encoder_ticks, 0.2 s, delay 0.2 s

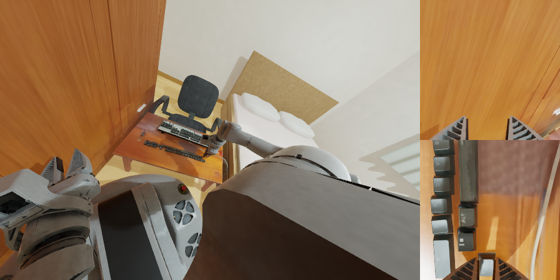R joints -91 -67 19 -114 -4 -56 56, 294 -525 21, 11 -9 -99, 73 -67 14, 13. L joints 122 -3 40 -155 15 14 18, 341 67 285, 93 -2 -36, 10 -95 30, 35. Base. Head -43 54. Camera 43 -22 687, 37 -64 -67, -56 -73 40
1013,1284,2259,747,2000,1415,2681,13,3435,2018,2501,285,2218,2206,2256,35,0,0,2048,1555,2666

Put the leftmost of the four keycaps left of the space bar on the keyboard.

1013,1284,2258,746,2000,1415,2679,5,3435,2018,2501,285,2218,2206,2256,36,0,0,2048,1555,2666
